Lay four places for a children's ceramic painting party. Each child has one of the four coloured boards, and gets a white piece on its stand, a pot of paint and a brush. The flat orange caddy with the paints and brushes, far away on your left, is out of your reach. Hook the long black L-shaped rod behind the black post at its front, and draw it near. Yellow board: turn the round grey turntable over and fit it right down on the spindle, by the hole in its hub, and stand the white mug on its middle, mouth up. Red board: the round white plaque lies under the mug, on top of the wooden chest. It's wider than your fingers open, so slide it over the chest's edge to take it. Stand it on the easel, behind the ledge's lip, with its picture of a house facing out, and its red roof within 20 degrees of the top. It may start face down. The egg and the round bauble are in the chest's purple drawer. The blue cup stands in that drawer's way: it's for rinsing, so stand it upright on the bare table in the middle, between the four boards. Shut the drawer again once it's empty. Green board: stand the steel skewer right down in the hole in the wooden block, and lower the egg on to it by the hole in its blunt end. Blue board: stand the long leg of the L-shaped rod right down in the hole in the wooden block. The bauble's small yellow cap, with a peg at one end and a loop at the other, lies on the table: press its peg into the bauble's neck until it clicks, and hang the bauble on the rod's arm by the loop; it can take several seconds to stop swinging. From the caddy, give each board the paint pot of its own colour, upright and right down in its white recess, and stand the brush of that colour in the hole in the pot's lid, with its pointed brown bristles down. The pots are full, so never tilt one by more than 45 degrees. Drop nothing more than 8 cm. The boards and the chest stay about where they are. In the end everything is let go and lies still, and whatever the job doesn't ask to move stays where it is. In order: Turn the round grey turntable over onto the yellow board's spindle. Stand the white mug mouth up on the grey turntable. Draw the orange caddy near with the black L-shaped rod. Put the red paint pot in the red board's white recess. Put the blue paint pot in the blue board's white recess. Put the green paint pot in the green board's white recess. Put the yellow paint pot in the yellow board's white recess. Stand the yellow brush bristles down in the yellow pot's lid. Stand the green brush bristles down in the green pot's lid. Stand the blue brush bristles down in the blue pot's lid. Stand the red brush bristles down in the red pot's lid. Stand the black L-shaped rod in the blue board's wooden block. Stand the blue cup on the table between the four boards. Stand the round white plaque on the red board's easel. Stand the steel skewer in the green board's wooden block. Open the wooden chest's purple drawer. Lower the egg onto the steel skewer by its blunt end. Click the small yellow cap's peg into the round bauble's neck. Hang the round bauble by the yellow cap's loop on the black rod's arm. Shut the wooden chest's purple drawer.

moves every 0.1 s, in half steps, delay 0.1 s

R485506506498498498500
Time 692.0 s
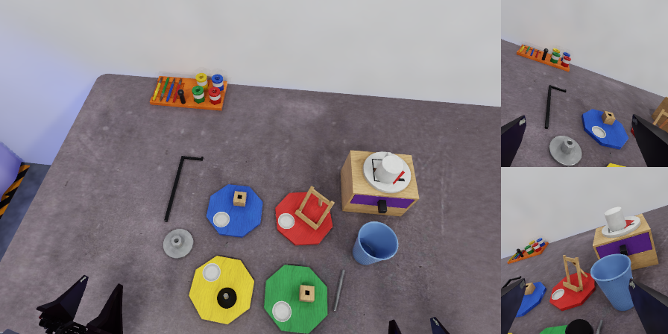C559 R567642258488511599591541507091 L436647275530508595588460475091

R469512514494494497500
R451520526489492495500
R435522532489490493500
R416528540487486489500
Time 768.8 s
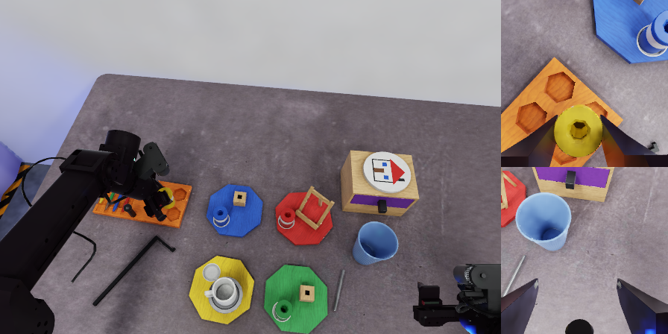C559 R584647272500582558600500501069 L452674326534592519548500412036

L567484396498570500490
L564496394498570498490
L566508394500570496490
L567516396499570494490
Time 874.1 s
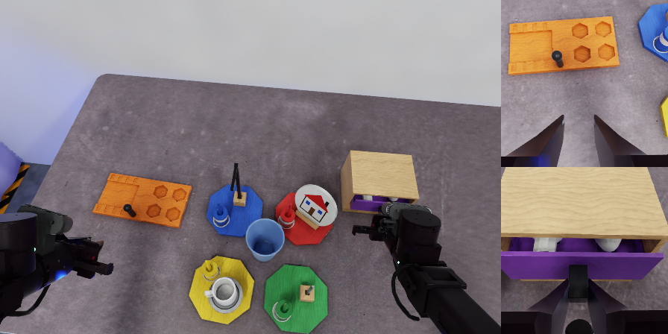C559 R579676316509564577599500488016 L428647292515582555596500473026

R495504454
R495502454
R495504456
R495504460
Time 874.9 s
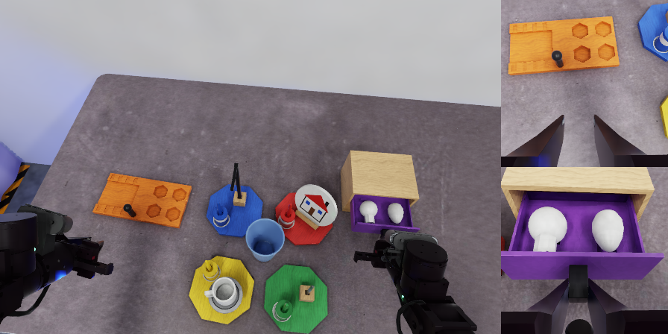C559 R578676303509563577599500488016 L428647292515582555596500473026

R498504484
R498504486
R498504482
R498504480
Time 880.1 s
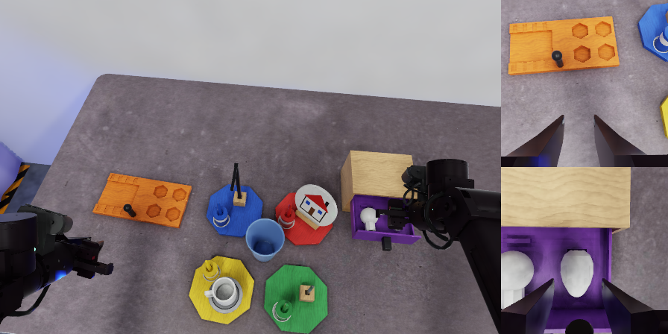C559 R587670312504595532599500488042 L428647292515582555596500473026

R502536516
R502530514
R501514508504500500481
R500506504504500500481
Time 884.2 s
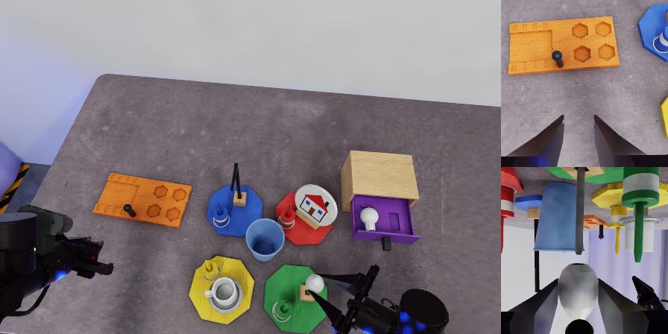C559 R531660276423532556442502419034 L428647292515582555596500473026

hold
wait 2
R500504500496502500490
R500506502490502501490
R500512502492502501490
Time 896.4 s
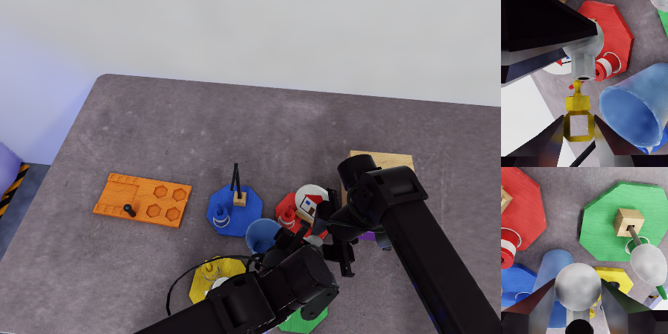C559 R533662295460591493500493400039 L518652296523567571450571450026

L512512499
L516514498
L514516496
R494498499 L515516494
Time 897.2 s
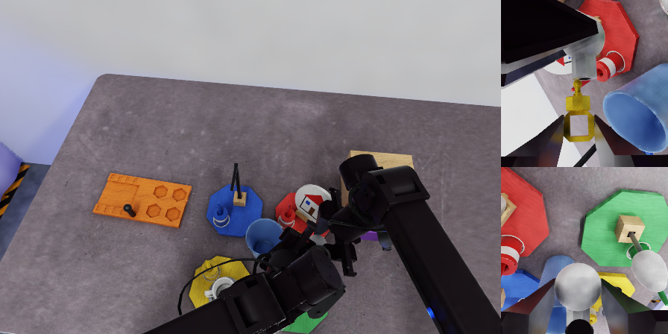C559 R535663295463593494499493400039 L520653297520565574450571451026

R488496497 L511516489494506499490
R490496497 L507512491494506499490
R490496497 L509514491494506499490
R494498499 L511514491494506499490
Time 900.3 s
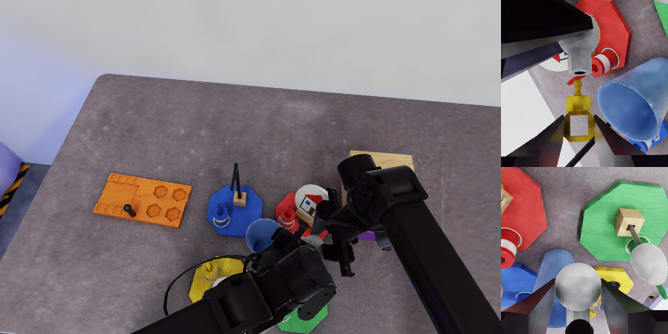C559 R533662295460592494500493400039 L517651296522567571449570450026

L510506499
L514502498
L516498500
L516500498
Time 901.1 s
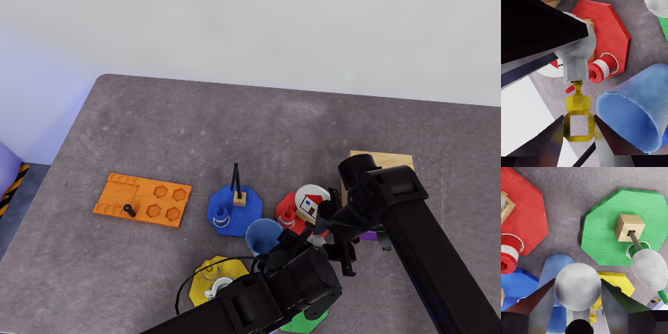C559 R535663295463593494499493400039 L519654297521567571448569450026

R489496495 L522508496498504496490
R489496495 L521508494498504496490
R496498496 L512504497
L510502497
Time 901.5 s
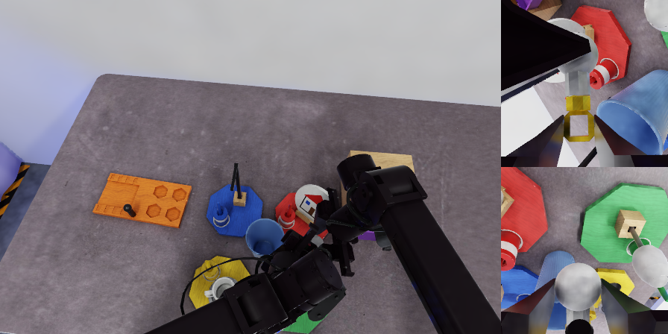C559 R534663295461592494500493400039 L521655296521567571448569450025

L504498498
L500494498
L498494498
L500496498
L502496500
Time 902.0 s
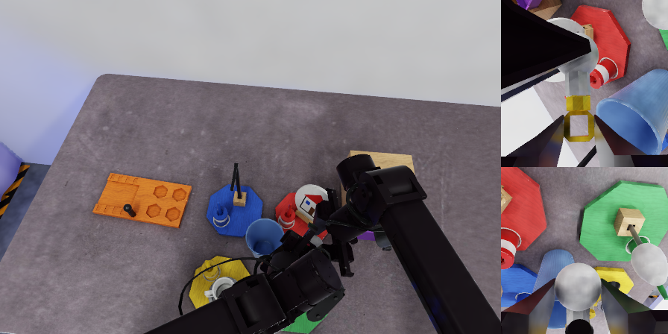C559 R533662295460591493500493400039 L521655296522567571448569450025

L502496500
L502496500
L502496500
R504502502
R504502502
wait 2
L496494500
L490490501
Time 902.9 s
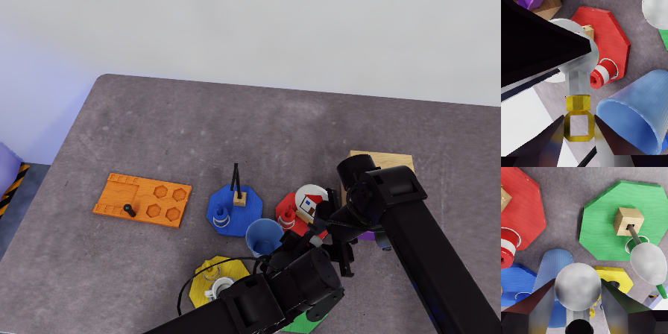C559 R533662295460591493500492400039 L521655296523567570448570450025

L490492501
R502502504 L492494501
R504504504 L494496503
R504504504 L496496502
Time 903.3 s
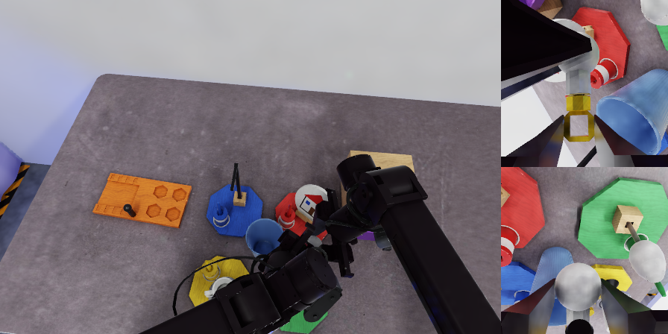C559 R533662295459591493500492400039 L520654296524568570448570450025

R504502504 L496496502
R504502504 L496496502
R504502504 L496496502
R504502502 L496496502
R504502502 L496496500
R504504502 L496498500
R504502500 L496498502
R504502500 L498496502
L498498500
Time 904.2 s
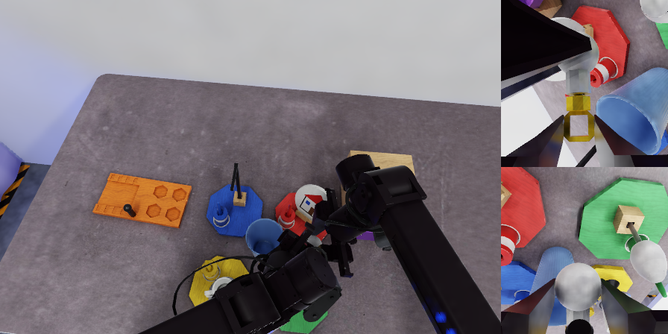C559 R533662295460591493500493400039 L520654296523568570448569450025

hold
hold
R492496497 L506504497
R490496497499500506490 L506506495
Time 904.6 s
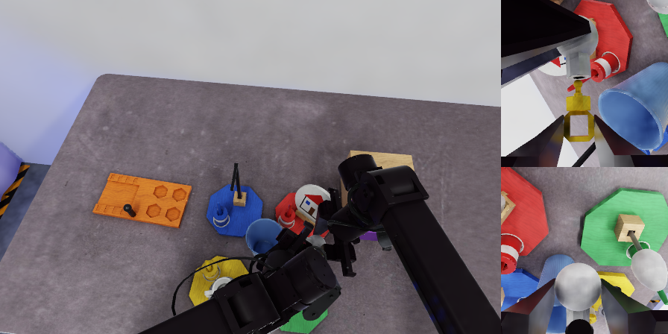C559 R535663295463593494499493400039 L519653296522566572448570451025

R490496497 L506506495
R492496499 L504504498
R494498499 L502504498
R494498499 L502504498
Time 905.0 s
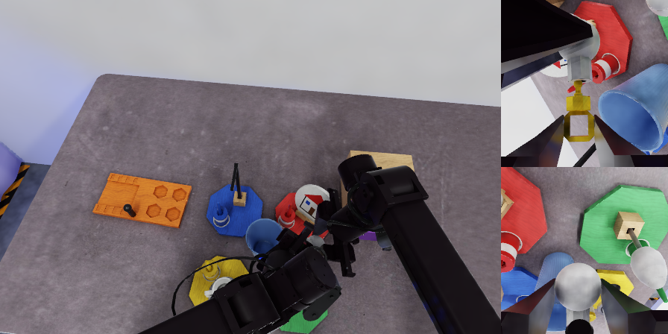C559 R534663295461592493499493400039 L519653296522567571448570451025

R496498500
R496498500
R496496500
R496498500
R496498500 L492496499
R496498500 L482490500
L482488504
R508502503 L488490503
R510504503 L492494503
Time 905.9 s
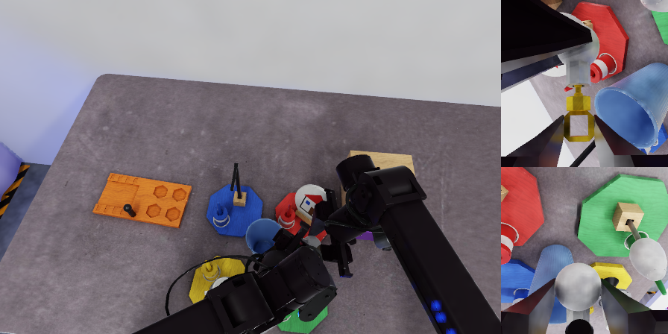C559 R532662295458591493500492400039 L518653296524568570449570450025

R510504501 L494494503
R508502501 L494494503
L494494503
L494494503
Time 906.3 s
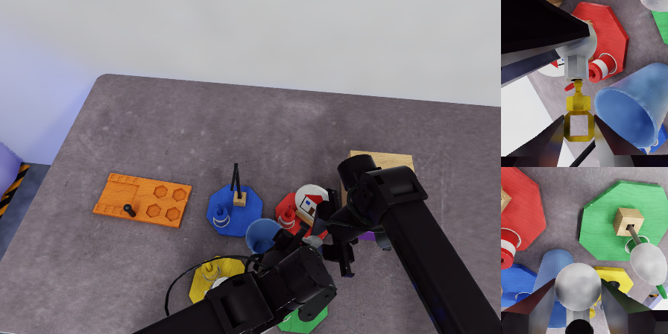C559 R533662295460591493499492400039 L518653296524568570449570450025

L494496503
L494498503
L496500502
hold
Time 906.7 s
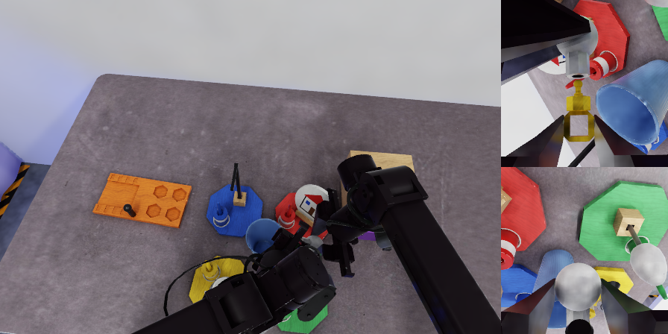C559 R533662295460591493499492400039 L517652296523567570449570450025

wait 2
L504504500
L510506499
L510508499
L514510498
L516508498
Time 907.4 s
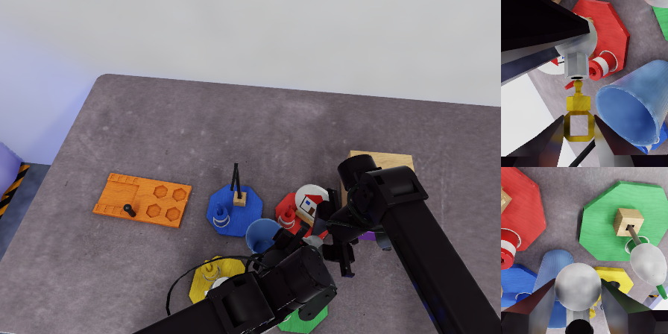C559 R533662295460591493499492400039 L518653296523567571448570450025

L516506498
L516508498
L518510498
R496500500 L516510498
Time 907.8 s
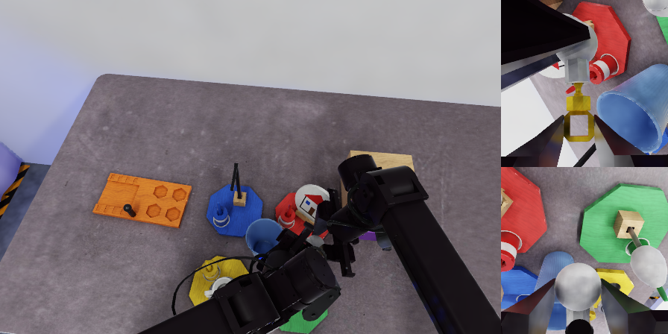C559 R534663295461592494499493400039 L519654296522567571448570451025

R496498498 L516512496
R494498499 L520514496
R494498497 L520514496
R494498497 L514512496
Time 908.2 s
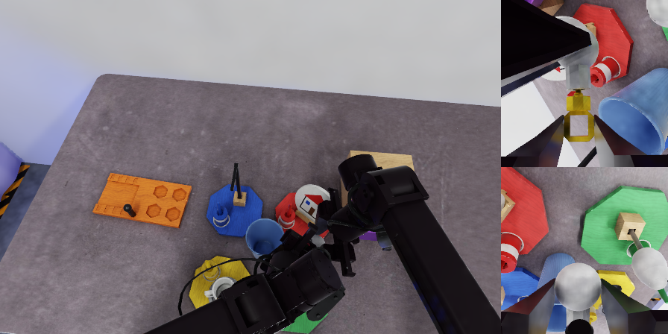C559 R534663295462592494499493400039 L521654296522566572448570451025

R496498498 L510508497
R496498498 L504504498
R496498498 L500502498
R496498498 L496500498
L494500499
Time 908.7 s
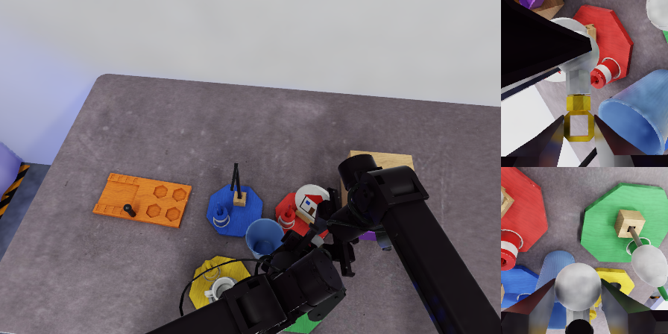C559 R534662295461592494499493400039 L521655296522566572448570451025

hold
R504504500
R504504500 L502504500
R504504502 L502504500
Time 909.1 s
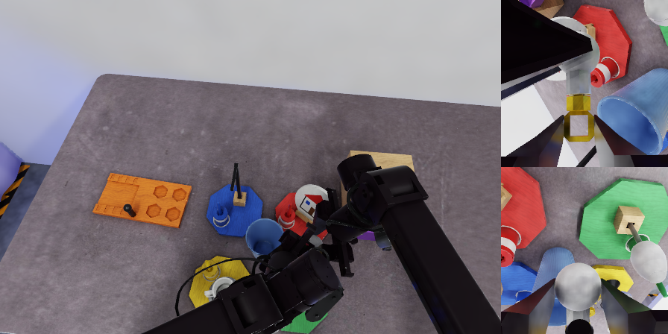C559 R533662295459591493500493400039 L520654296523567571449570451025

R504502502
R504502502
R504502502
R504502502
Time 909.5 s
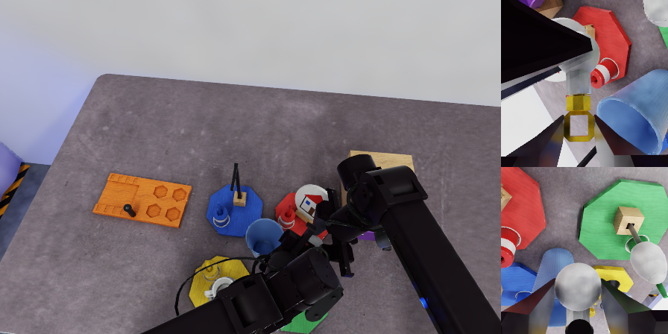C559 R533662295460591493500493400039 L521654296523567571449570450025

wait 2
R502502500500500498518
R502500500500500498518
R502500502500500500512
R500502502
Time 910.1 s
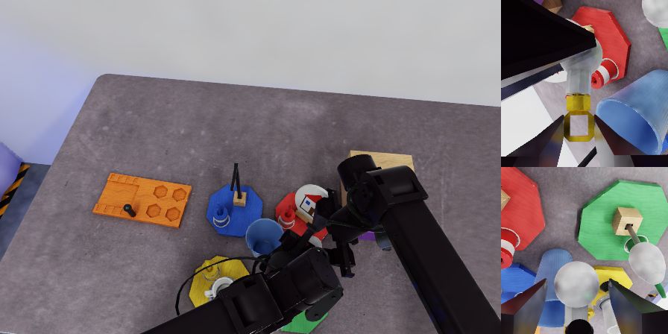C559 R533662295460591493500492400055 L521655296523567570448570450025

hold
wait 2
R510476503 L490488503505506507490
R523450503 L481478508508514515490
R537446490514488496500 L463462514515522526490
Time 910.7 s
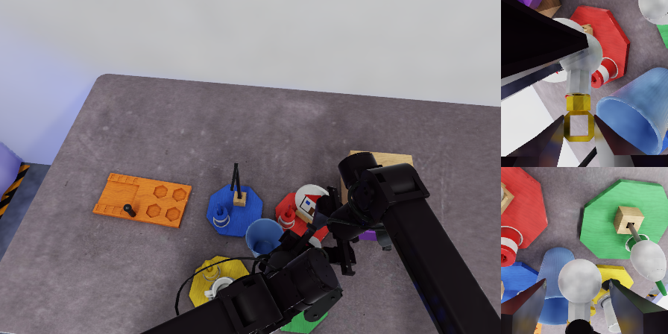C559 R534659296460591494499493400056 L520654296523567571445569452025

R548456476525476493500 L456450517518528534490
R553476468545462487500 L452450520521532540490
R554492466558452483500 L450454520521532544490
R555502470564448477500 L448464520521532546490
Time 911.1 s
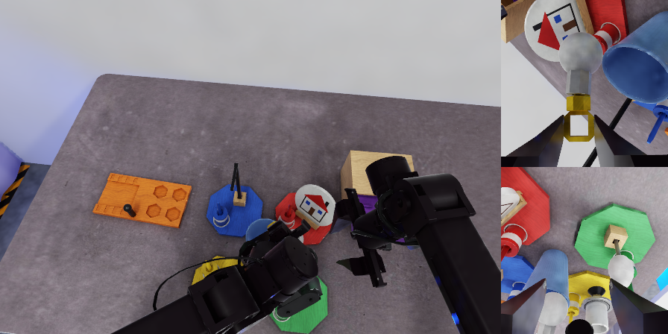C559 R543653289465594504516510402056 L512646300522564573425559470025

R556500476566446474500 L448470520522532548490
R554504482565446468500 L450480522524532548490
R555506488564448463500 L452486522524530548490
R555514504562450457500 L452496522522530548490
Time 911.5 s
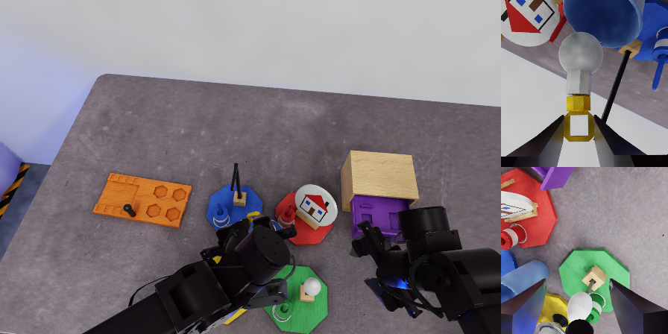C559 R554656281475592529550538422056 L502642303519561577407537494025

R554518516561452453500 L450502522522530548490
R552528530558454447478 L457502527519526544490
R551532541558456445478 L463500532519524542490
R550536553555460439488 L480496538513516529490
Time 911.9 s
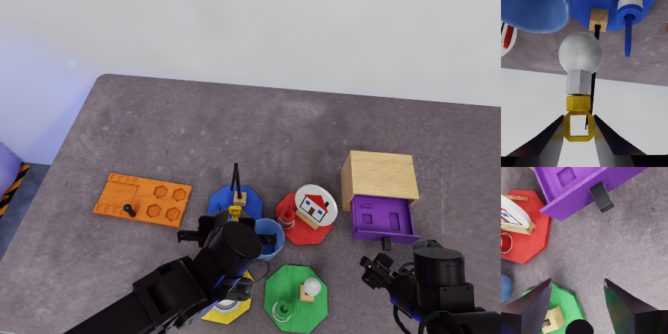C559 R564664281489584553580539455041 L493644308515557580401508513025

R549534557555464437500 L493494545508510515490
R545524555550472440500 L501494530505506506490
R540516552544478447500 L503494512
R527502541534484460500 L504492502
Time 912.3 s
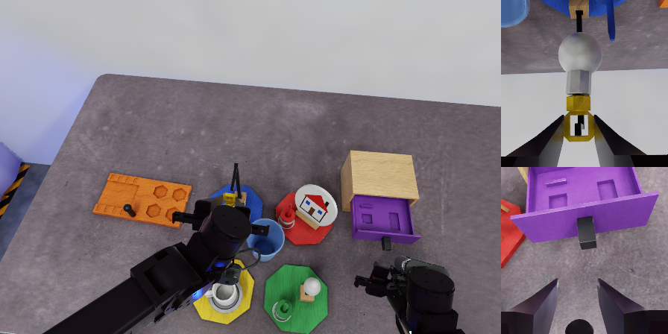C559 R573676288505569572597514481035 L491644314515555582402498519025

R518492530525490473500 L502494500
R508482521517494486500 L502494500
R504482514511496495500 L502494500
R499484510508498499500 L502494500
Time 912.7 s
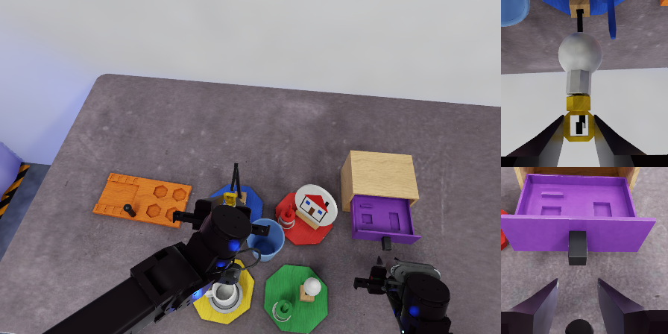C559 R577678291511560579599499488035 L491644314515555582402498519025

R497486508508498501500 L500496500
R497488506506498501500
R497488506506498501500
R499490506
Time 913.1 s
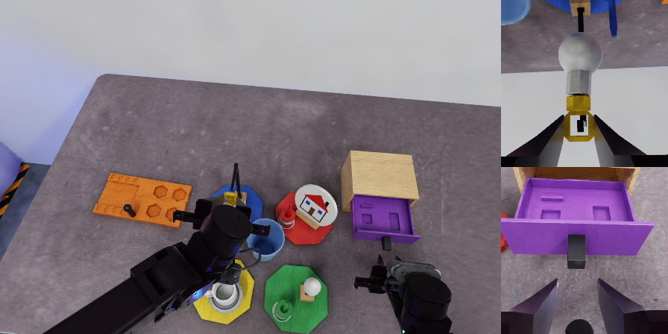C559 R577677292511559580599499488035 L492643314515555582402498520025

R498492504
R498496502
hold
hold
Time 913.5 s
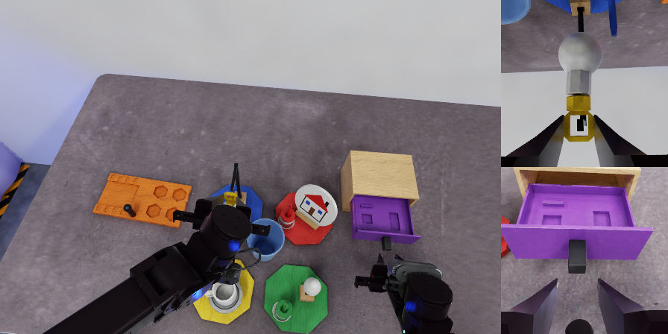C559 R577676292510557581599499488035 L492643314515555582402498520025

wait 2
L501500506
L501500512
L504500514
L504502516
L504502518
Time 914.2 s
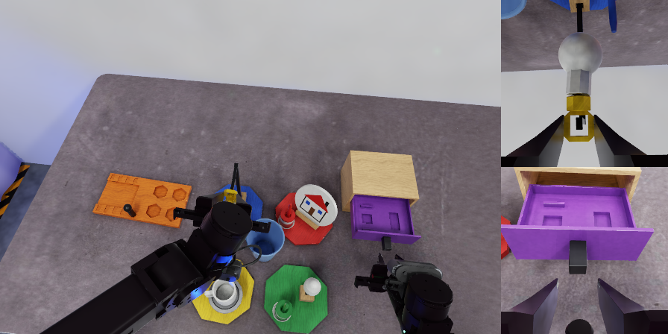C559 R577676292510557581599499488035 L492643316515554583402498519025

L504502518
L504502516
L506502515
L506502515
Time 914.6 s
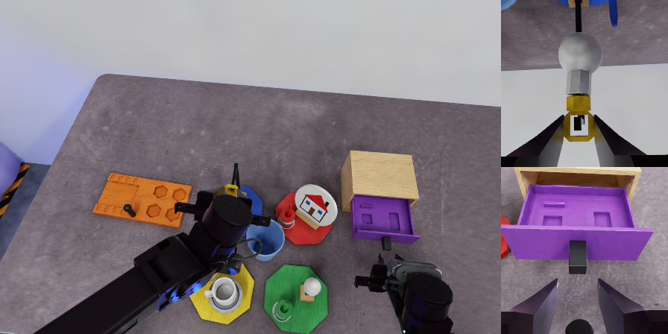C559 R577676292510557581599499488035 L492643318514554583402497519025

L504504516
L504508516
L506506513
L505510509500502498490
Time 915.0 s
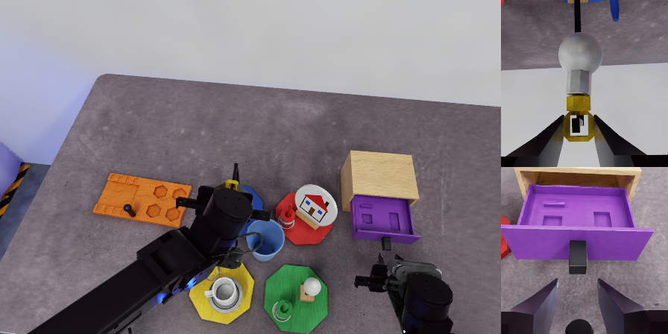C559 R577676292510557581599499488035 L492643321514554583402497519025

L503512508502502498490
L502512504
L502510502
L502506502
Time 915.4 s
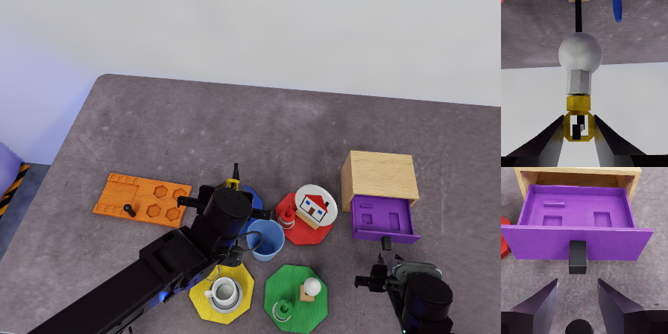C559 R577676292510557581599499488035 L493644322515553583402498519025

L502506502
L502508500
L502508500
L502506500
hold
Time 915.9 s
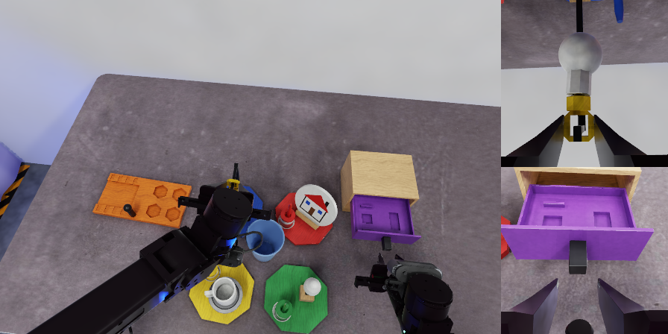C559 R577676292510557581599499488035 L493644322515553583402498520025

hold
hold
hold
R502498516 L500500500500500500521
R504498534 L500500500500500500521
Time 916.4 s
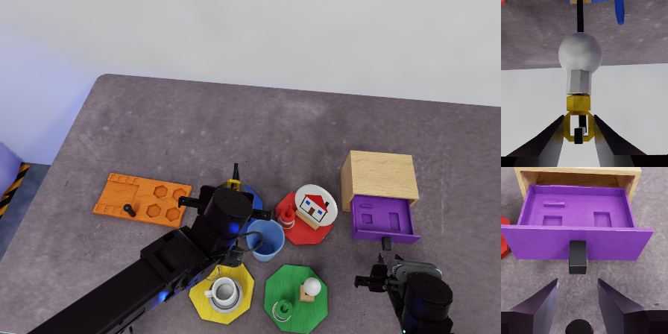C559 R577676293510557581599499488035 L493645322516554583402498520028

R505496546 L496488482500500500514
R505496546 L492476463
R506496550 L488466447
R506496556502500500500 L487464443
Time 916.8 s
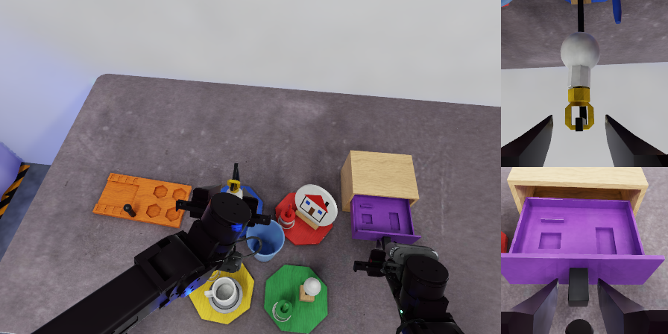C559 R577676301510558581599499488035 L492642318516553583402498521045

R507496560 L485460441
R507496562 L483456440
R507494564 L483448442
R507494564 L484442445
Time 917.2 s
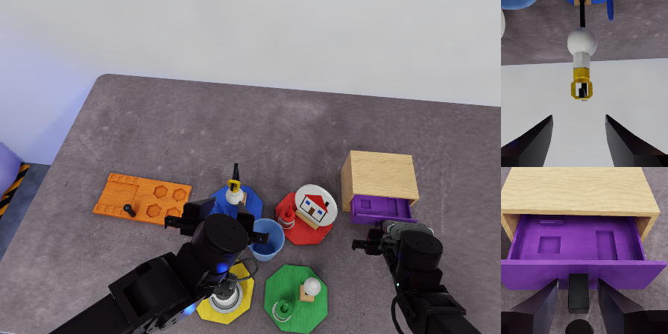C559 R579676311510557581599500488035 L491635308517553583402498521045

R506496554 L487454457
R505496542 L488468469
R506498532 L490486483
R505498528 L493492493
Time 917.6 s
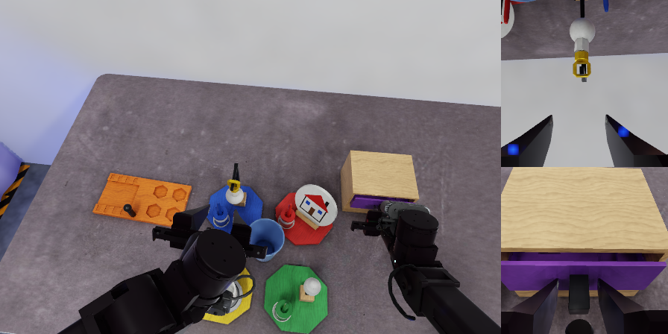C559 R580676322510557581599500488035 L489626300516554583402498520045

R504498516 L496494496
R503498508 L498494498
R498478486 L498496498
R498460468 L498496498
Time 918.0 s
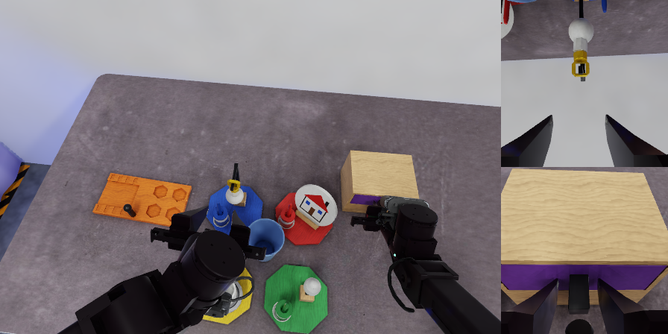C559 R580675323510557581599500488035 L489625300516554583402498520045

R496444448 L498496498
R493446438
R494462448
R496476462
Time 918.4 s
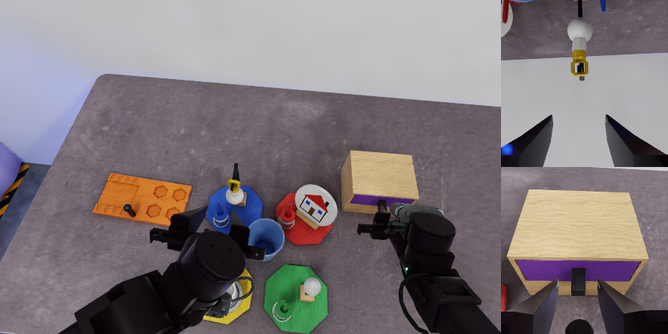C559 R579664315509555583599500489035 L489625300516554583402498520045

R499496478
R501502490
R503506494
R504506496
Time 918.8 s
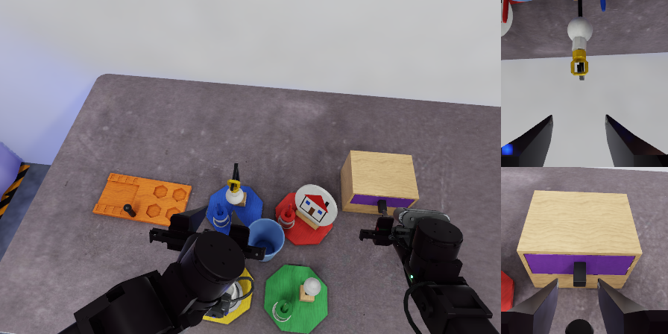C559 R578661312509556582599500490035 L489625300516553583402498520045

R502504496
R502502498
hold
hold
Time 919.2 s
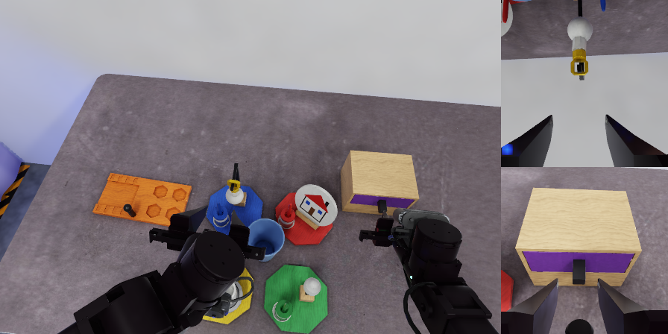C559 R578662311509557582599500489035 L489625300516553583402498520045

hold
hold
hold
hold
